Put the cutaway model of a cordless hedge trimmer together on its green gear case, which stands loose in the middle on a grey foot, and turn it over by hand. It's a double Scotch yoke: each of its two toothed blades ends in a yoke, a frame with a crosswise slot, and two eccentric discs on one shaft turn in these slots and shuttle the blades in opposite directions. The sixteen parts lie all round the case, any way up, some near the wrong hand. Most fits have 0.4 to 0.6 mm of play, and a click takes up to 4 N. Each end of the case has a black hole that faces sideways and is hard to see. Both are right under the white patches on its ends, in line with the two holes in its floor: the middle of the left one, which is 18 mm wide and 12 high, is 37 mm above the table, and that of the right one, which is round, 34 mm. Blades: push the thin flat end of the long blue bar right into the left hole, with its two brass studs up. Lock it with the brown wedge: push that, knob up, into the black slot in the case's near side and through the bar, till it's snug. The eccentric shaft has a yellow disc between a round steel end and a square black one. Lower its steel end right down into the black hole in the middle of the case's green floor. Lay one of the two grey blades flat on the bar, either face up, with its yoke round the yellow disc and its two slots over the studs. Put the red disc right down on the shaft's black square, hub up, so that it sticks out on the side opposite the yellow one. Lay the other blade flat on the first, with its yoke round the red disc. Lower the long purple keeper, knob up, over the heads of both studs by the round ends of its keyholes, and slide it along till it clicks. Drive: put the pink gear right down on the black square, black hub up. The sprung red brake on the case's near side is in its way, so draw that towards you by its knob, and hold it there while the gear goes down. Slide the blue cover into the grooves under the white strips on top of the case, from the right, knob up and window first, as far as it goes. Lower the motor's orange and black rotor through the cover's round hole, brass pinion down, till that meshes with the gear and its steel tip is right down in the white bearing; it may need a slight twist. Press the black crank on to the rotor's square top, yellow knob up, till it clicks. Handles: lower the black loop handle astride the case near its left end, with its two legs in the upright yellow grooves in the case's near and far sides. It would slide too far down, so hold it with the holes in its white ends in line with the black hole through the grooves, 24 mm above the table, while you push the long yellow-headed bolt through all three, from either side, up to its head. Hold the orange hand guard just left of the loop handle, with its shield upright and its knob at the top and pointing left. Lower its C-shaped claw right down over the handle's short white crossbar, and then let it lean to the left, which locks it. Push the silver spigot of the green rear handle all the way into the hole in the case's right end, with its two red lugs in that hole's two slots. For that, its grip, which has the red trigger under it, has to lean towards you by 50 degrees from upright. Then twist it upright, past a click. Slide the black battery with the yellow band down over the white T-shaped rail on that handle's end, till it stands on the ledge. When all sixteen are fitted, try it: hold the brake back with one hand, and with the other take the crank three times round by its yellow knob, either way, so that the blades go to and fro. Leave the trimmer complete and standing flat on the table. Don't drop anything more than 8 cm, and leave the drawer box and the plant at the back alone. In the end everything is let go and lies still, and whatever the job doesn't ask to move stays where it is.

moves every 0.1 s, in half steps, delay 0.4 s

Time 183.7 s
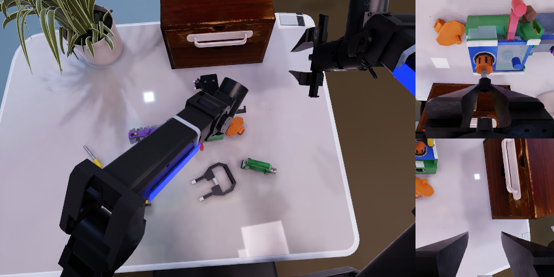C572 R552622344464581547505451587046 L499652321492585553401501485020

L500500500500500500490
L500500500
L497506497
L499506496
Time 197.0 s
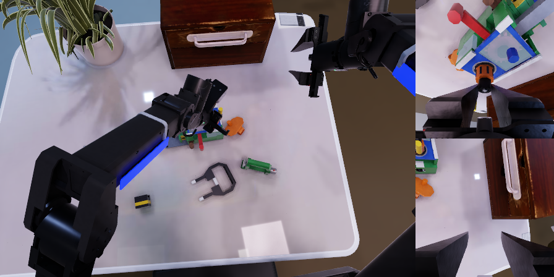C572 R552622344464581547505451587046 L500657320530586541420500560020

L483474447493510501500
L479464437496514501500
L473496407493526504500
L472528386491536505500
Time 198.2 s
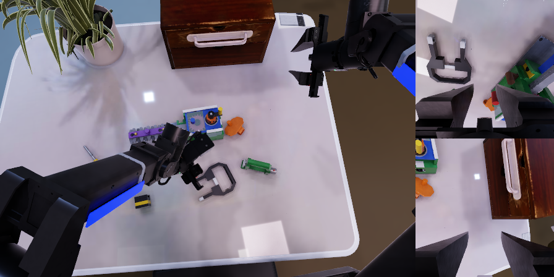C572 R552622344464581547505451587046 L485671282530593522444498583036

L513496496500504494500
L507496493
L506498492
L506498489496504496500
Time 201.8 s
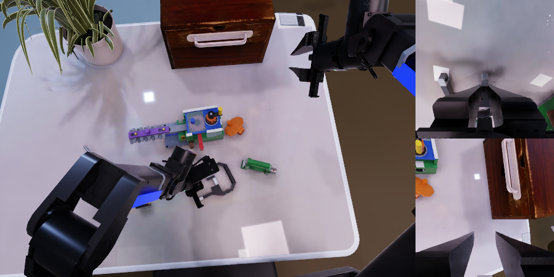C572 R551623343463581546502451587029 L489688275533593516454501589009

R472550356485446536500 L563438515478464422492
R469526353491452549500 L572430512471470414492
R465508352497456558500 L575424506469476411492
R449496375503470558500 L577428488460490414492
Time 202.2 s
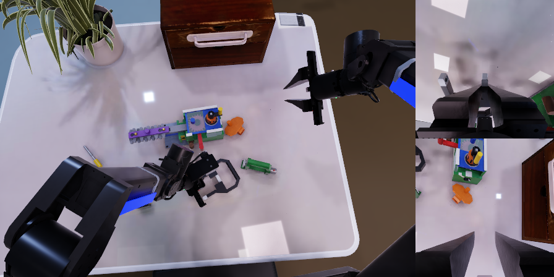C572 R548636324446581522482463591029 L493680276545588517447510584009

R434494400507484554500 L580430477454500417492
R453490448507494534500 L571440458450516426492
R479490484507498516500 L560446447450526435492
R496492501504500504500 L537462457469522458492
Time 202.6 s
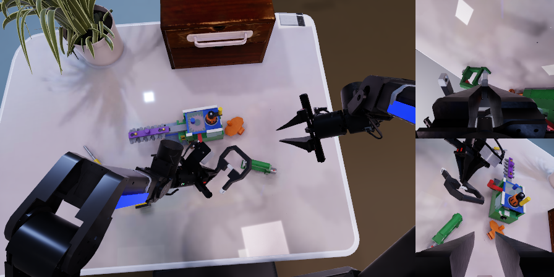C572 R542642298421562500469461586028 L505670277579559517447552567009

R497494497 L515476478488512481492
R497494497 L503484497500502494492
R497494497 L499492501
R499496496 L499492501
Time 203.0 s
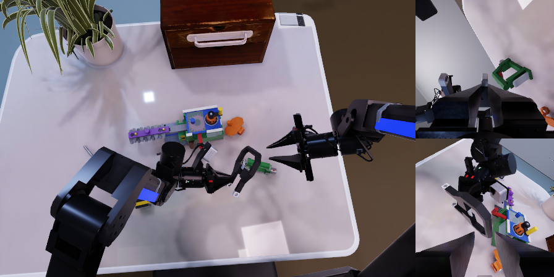C572 R535641289412547497472453584028 L517662270598521496483588544009

R499496496 L499492501
L500494500
L500494500
hold
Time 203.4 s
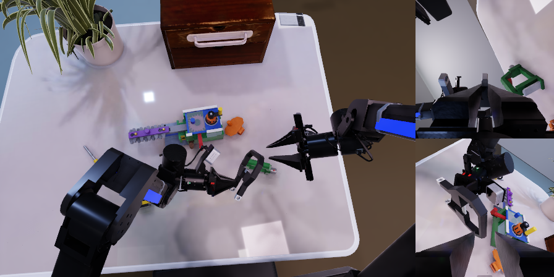C572 R535641289411546498473452584028 L518661269598519495485589543009

hold
hold
hold
R486508500501498501500
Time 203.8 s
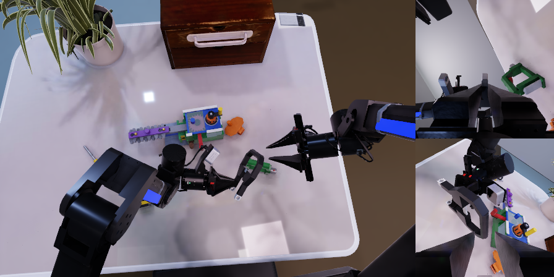C572 R535641289411546497473452584028 L518660269598518495486589544009

R475514499
R476512501
R480512502
R480512502
R477512502
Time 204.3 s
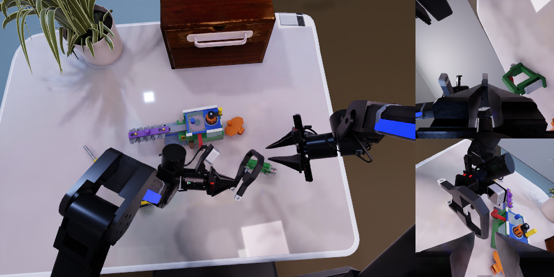C572 R533641288411545497472452583028 L518660269598518495486588545009

R487508504
R490506504
R489506502
R483508502
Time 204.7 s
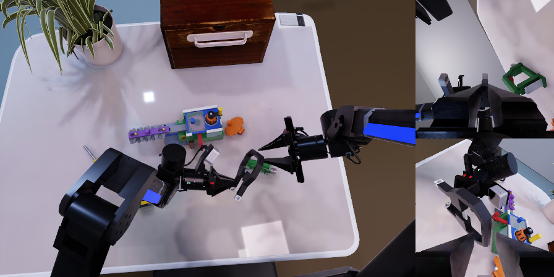C572 R530643288411545496472452583028 L518660269598518495486588545009

R483506502
R486506502
R493504504
R496502504
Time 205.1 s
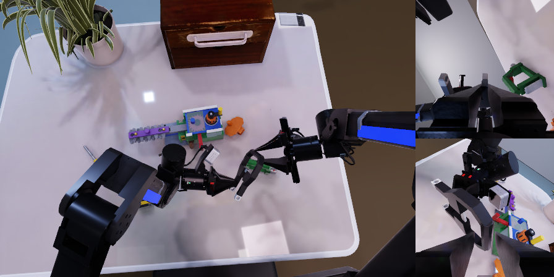C572 R528645288411545497472452583028 L518660269598518495486588545009

hold
hold
hold
R499502501500500500478
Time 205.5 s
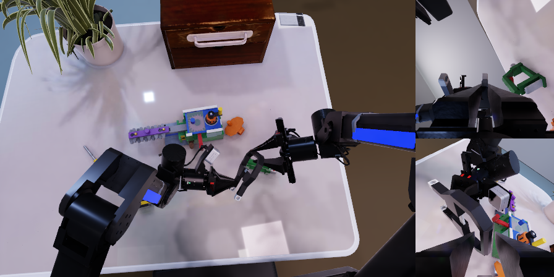C572 R526645288411545497473452583028 L518660269598518495486588545009

R499500501500500500478
R500500500500500500489
R500502500500500500493
R500502500500500500493
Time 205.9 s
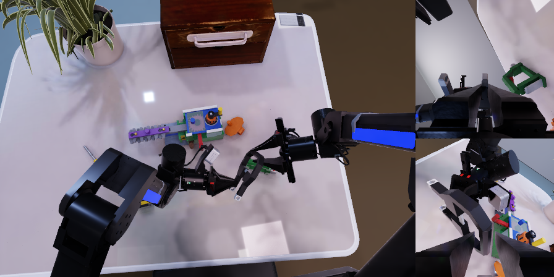C572 R525645288411545497473452583018 L518660269598518495486588545009

R500502500500500500493
hold
hold
hold
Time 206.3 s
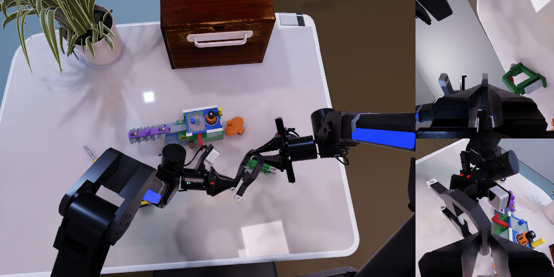C572 R525645288411545497473452583014 L518660269598518495486588545009

hold
L500502500500502500517
L500502500500502500517
R486482511514490489490 L479498501500500500514
R468462519529478481490 L456498500
R445466541552468470490 L427492530497490506500
R432486553566466465490 L412488555494482508500
R417488567576468464490 L400486586491470514500
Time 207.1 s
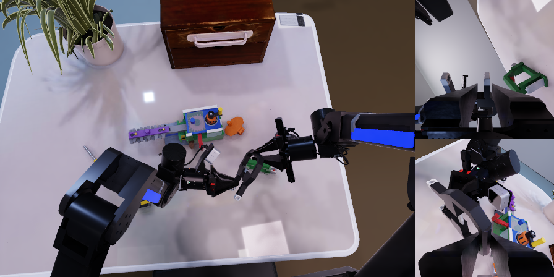C572 R525646288412547496470451582014 L517659269598518494487588546025

R408472581582472467490 L397488600488462517500
R400446586584478476490 L389486604485456519500
R397430583583484480490 L381486601487454521500
R393416576578490490490 L371484588484454521500
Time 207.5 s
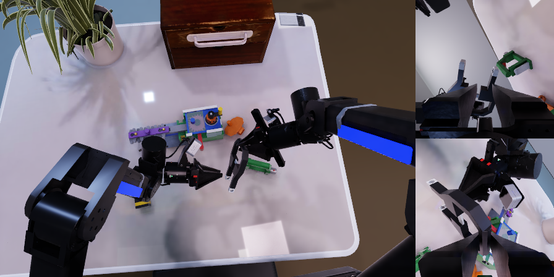C572 R511641295424565498444436552014 L501656279598521505479588542025

R390408570575494495490 L366482579482454519500
R393460568559498499490 L361478565482454519500
R396512568545502501490 L355476556482454519500
R431566552525504501490 L352478544481454518500
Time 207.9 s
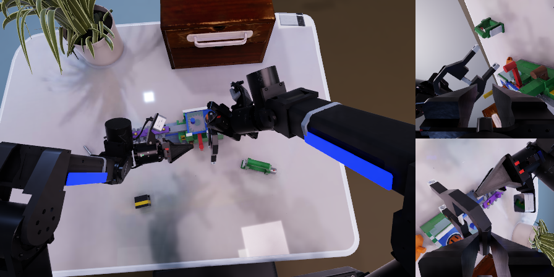C572 R491631306432570521430429510014 L479651298589533530459587528025

R458580537514504500490 L348482536480454519500
R481560529511504503490 L345496531478452518500
R489544524510504505490 L343506529477452519500
R492514518510502505490 L341516524475450518500
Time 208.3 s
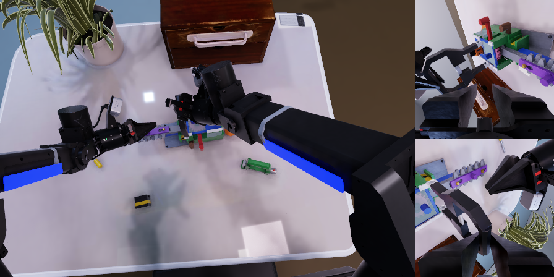C572 R472634314432564537429430490014 L452645310573546551444583506025

R495498513508502503490 L340518519474448516500
R498488513507500502490 L339524506474446516500
R500488511507500502490 L337524497474446513500
R498490510 L338520482474446513500
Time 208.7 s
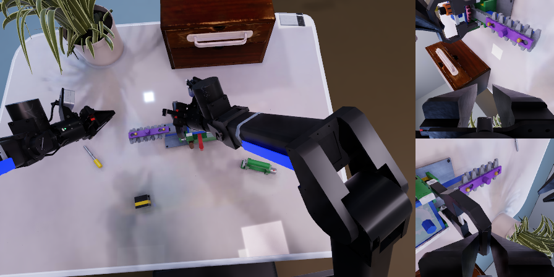C572 R470645316432563539429430490014 L423643316550559563437575480025

R498490510 L338516474474446513500
R498490510 L347512463476450512500
R500494508 L356512455477452511500
R500496506 L413512466483468505500
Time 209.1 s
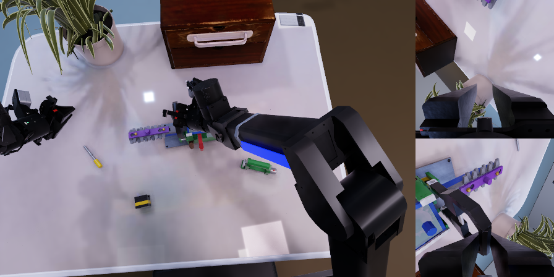C572 R470645316432562539430430489014 L393645317522571567441564451025

R500496506 L465514483490484501500
L502512496494496497500
L503512497
L500510497
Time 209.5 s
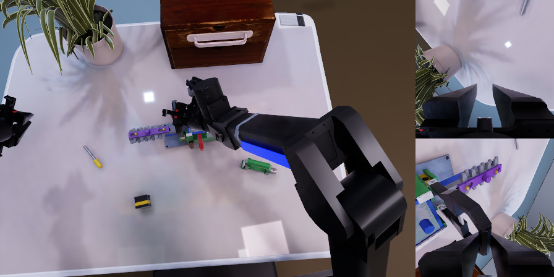C572 R470644317432561540430430488014 L367644310498579561452553430025

L499508499
L499506499
L499504499
hold
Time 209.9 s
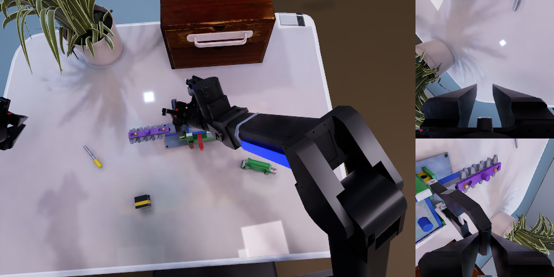C572 R470644317432561540430430487014 L368645310498580560453552429025

hold
hold
hold
R501502499497500500490
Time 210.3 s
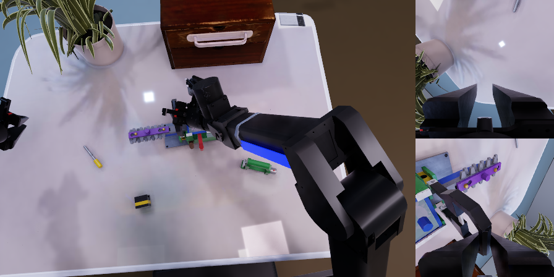C572 R470644317432561541430430487014 L368646310498580559454552428025

hold
R501506499
R500508497
R500510497
R500508497
R500506500
R500506500
R500508500
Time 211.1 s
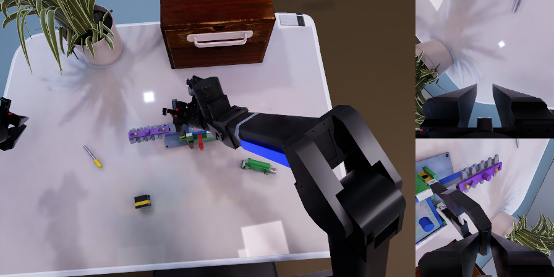C572 R470645317432561540430430488014 L368646310498580559454552428025

R499506499
R499508499
R500508500
R500508500
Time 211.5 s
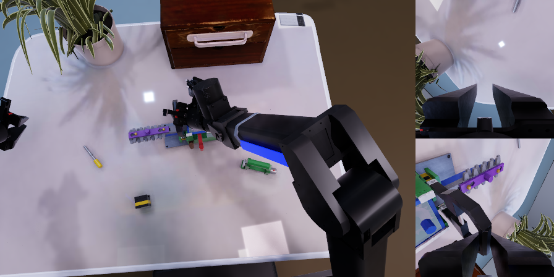C572 R470646318432561540430430488014 L368646310498580559454552428025

R500506500
R500506500
R500508500
R500510500
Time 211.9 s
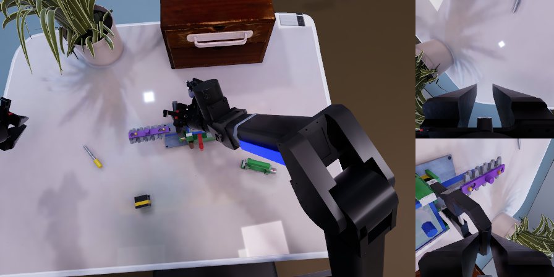C572 R470647317432561540430430488014 L368646310498580559454552428025

R500512500
R500514500
R500516500
R500514500
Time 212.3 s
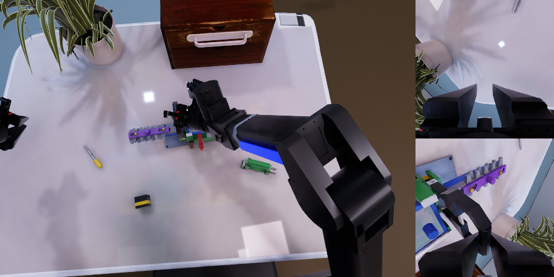C572 R470648317432561540430430488014 L368646310498580559454552428025

R500512500
R500514500
R500514500
R500508500
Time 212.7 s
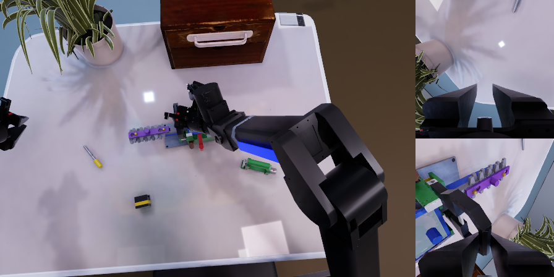C572 R470651317432561540430430488014 L368646310498580559454552428025

hold
hold
hold
L533534491491504508510
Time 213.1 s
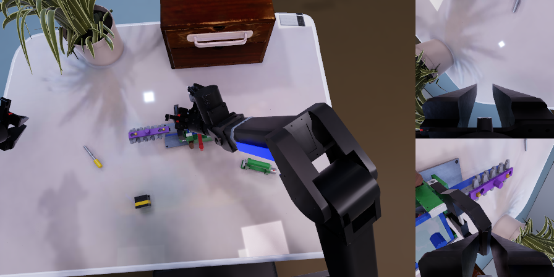C572 R470653317432561540430430488014 L368646310498580559454552428025

L566566485484506515510
L593588470478508521505
L600584466479512525500
L589574452479512531500
L584568443481512535500
L583558430482514536500
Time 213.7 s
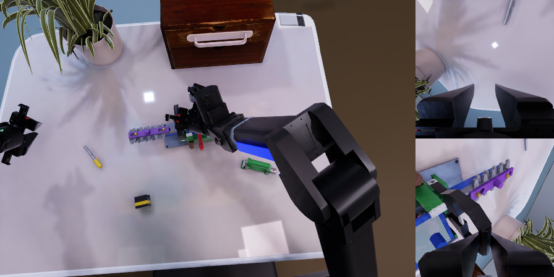C572 R470653317432561540430430488014 L379657306495586551449542425034

L582552420480514538500
L554552432486512535500
L533556450489512529500
L506536475495506518500
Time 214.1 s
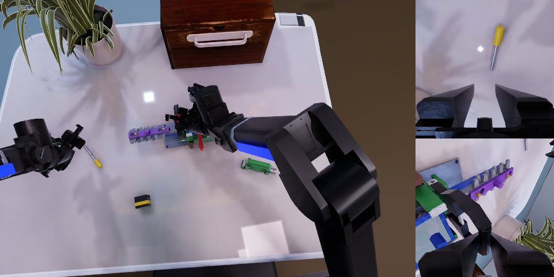C572 R470653317432561540430430488014 L397672294483591538436519426034

L499510490500502508500
L494494503
L496496498
L496498496
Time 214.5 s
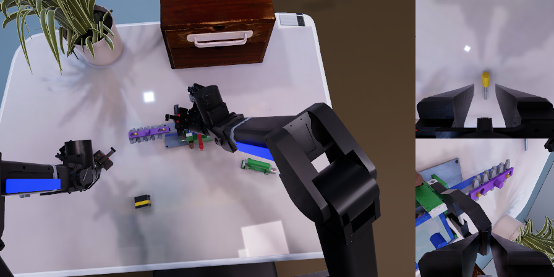C572 R470653317432561540430430488014 L406682283470590532428501430034

L496498496
L497496497
hold
hold
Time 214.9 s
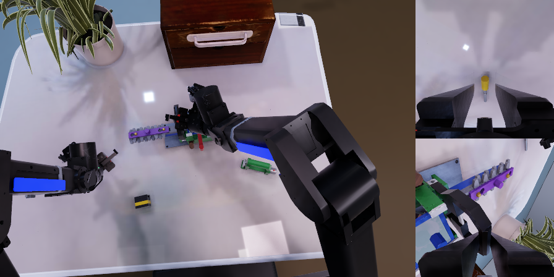C572 R470653317432561540430430488014 L406682284469589533428501430034

hold
hold
L496510504
L493518507
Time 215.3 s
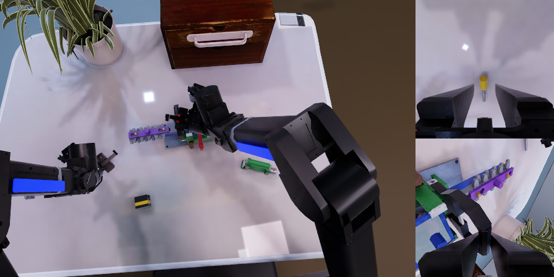C572 R470653317432561540430430488014 L406682283469589533428501430034

L491522508
L496516504
L497514506
L497516506
L497518506
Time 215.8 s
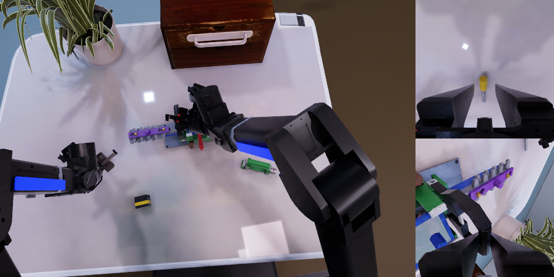C572 R470653317432561540430430488014 L404684284468589533429501430034

L498518504
L501516504
L501510501
L501506501
